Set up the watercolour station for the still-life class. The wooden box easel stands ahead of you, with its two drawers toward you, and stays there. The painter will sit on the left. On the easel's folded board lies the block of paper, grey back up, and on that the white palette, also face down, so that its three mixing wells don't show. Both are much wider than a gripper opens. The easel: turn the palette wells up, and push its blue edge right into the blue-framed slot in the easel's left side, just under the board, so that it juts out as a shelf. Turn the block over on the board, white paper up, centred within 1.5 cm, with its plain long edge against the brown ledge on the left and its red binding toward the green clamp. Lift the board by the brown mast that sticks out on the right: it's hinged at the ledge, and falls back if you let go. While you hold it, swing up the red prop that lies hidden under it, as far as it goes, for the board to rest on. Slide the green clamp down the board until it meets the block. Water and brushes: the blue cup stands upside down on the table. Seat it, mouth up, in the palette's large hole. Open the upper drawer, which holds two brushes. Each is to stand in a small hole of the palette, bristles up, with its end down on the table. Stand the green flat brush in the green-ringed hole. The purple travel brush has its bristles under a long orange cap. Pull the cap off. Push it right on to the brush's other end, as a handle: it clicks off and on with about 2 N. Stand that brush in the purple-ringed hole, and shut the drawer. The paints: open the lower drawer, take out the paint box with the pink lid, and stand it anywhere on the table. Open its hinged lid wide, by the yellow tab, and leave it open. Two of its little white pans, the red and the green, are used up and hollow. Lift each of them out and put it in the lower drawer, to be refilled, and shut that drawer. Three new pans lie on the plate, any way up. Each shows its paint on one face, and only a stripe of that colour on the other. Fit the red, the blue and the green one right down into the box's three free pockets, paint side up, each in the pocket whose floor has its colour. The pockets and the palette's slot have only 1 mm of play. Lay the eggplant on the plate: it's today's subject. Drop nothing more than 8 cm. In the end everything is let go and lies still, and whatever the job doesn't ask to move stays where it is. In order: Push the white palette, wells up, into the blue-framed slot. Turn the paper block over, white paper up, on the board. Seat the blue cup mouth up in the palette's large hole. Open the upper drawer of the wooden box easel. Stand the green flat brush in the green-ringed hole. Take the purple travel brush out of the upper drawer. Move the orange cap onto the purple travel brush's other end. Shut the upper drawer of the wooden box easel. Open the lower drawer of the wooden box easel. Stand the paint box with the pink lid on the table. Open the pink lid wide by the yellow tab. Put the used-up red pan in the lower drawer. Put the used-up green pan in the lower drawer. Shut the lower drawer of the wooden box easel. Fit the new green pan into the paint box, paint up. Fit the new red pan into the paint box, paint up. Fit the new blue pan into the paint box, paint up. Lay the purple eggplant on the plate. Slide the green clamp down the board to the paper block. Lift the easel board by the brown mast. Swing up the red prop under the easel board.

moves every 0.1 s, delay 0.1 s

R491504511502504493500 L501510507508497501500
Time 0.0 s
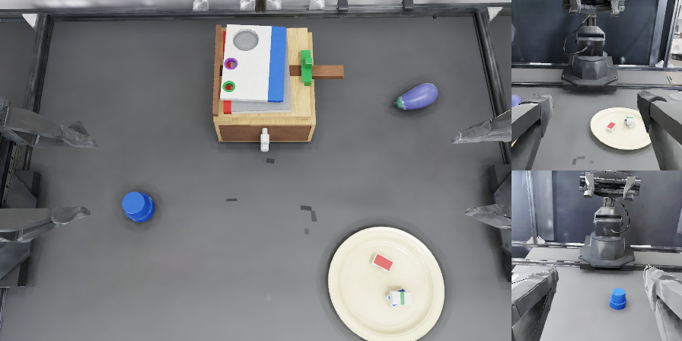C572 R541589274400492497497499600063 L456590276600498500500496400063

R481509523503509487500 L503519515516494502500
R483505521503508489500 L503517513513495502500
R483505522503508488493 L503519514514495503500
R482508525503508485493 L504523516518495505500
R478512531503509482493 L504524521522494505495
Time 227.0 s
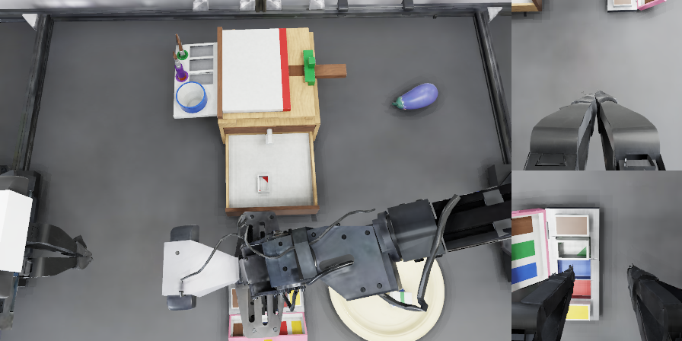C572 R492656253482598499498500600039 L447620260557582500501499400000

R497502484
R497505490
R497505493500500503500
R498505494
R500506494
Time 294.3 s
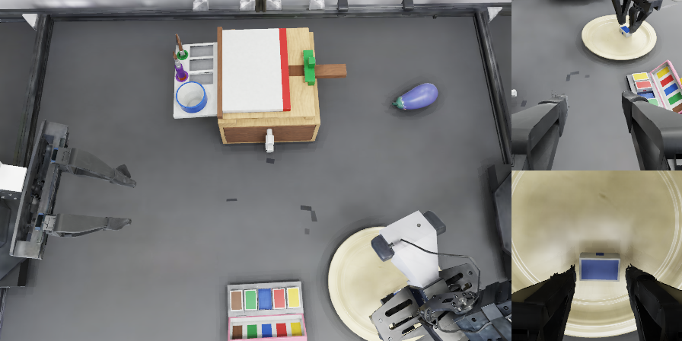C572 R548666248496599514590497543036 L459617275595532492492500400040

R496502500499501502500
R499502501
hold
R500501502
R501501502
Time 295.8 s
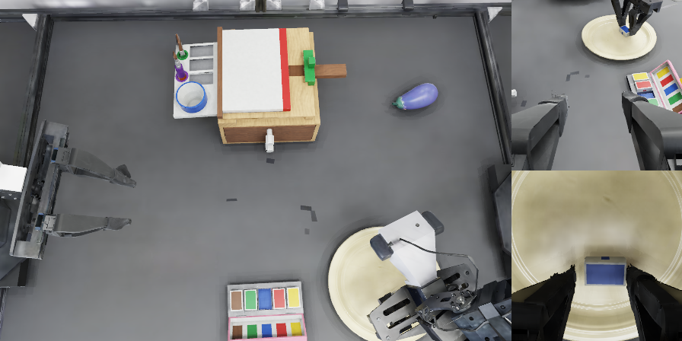C572 R548667248495599513591499542034 L459617275595532492492500400040

R500500500500500500490
R500500500500500500490
R500500500500500500490
R500500500500500500495
R500500500500500500495
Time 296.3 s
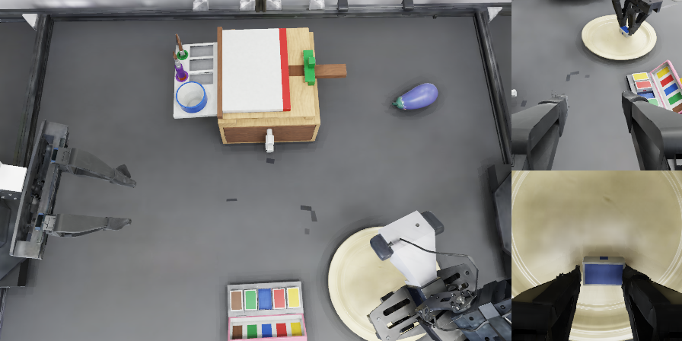C572 R548667248495599513591499542029 L459617275595532492492500400040

R500500500500500500495
R500500500500500500505
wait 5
R495487497499500502500
R490474494498500504500
R485467495499496501500
R481466497500492496500
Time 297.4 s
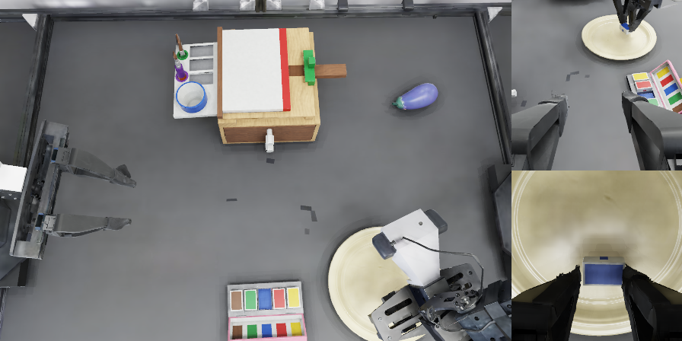C572 R546662248494599513590500544029 L459617275595532492492500400040

R473478499500487494500
R466488498499483494500
R461496497499481494500
R461497497498481495500
R460497497497480496500
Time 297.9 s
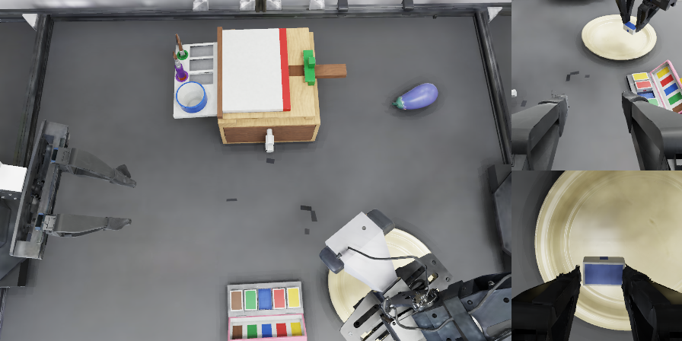C572 R534658248501599513575490566029 L459617275595532492492500400040

R461497497497480496500
R461497497497480497500
R462497497496480497500
R462496497495480498500
R462495498495480499500
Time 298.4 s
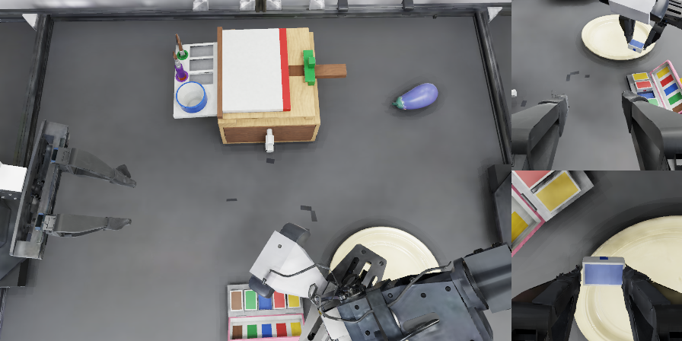C572 R520659248505599510549489587029 L459617275595532492492500400040

R461495497495480500500
R462495497495480500500
R463494496495479501500
R464494497495480501500
R474493497496487502500
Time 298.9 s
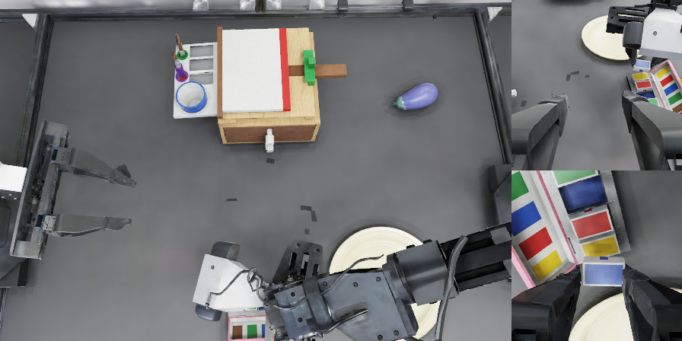C572 R507660248506600506521493597029 L459617275595532492492500400040

R477493497496489502500
R477492497496489503500
R477492496496488503500
R481491497497491503500
R486494497497495503500
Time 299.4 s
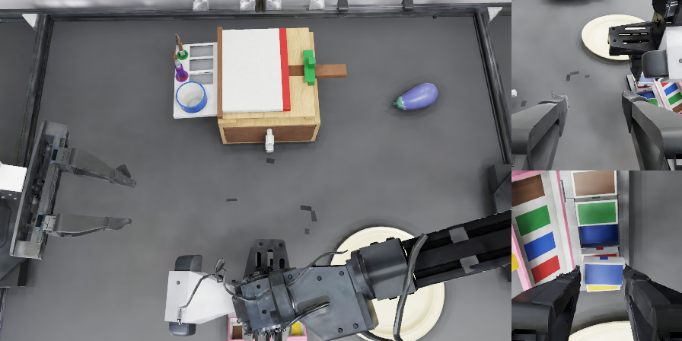C572 R499661248506600503501497600029 L459617275595532492492500400040

R490497497498497503500
R491499497498497503500
R491499498498497503500
R492499497498497503500
R492498498498498503500
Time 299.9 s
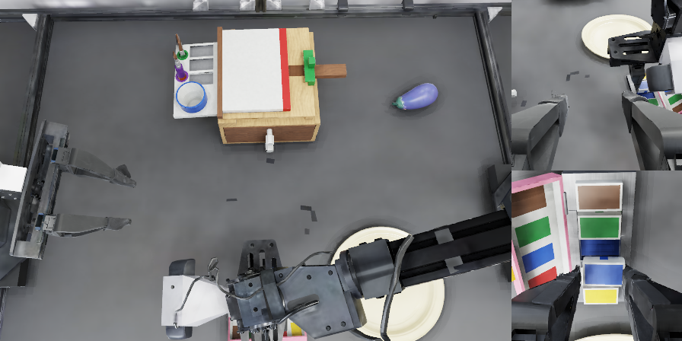C572 R498664248507600503498498600029 L459617275595532492492500400040

R493495497498499503500
R494494498498499503500
R494493498498499503500
R494493498499499503500
R495493498
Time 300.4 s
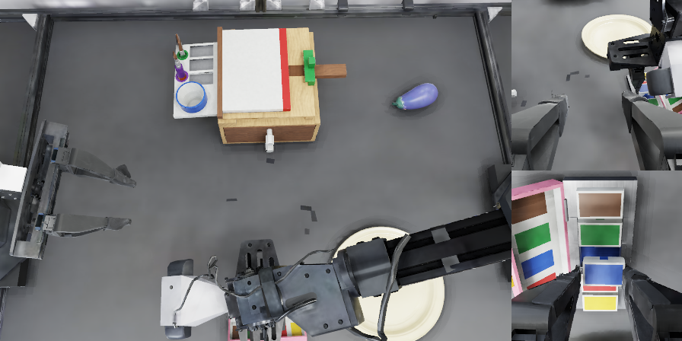C572 R497664248505600502497498600029 L459617275595532492492500400040

R496493498
R496494497
R496493498
R497494498
R497494498
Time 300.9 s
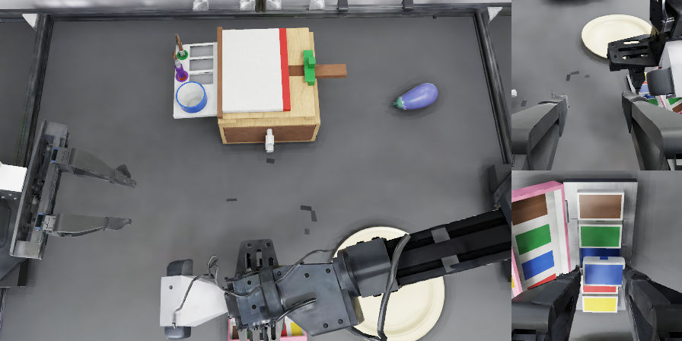C572 R497664248505600502497499600029 L459617275595532492492500400040

R497494498
R498495498
R499496499
R500497500
hold
hold
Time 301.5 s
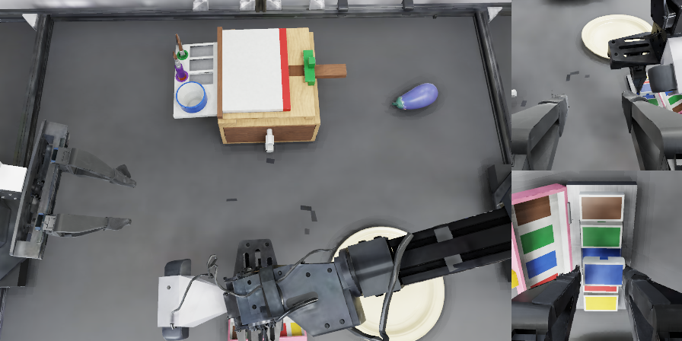C572 R496663248503600501497499600029 L459617275595532492492500400040

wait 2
R503506500500500499500
R504511498500500498500
R502509497
R501507497500500499500
R501507497
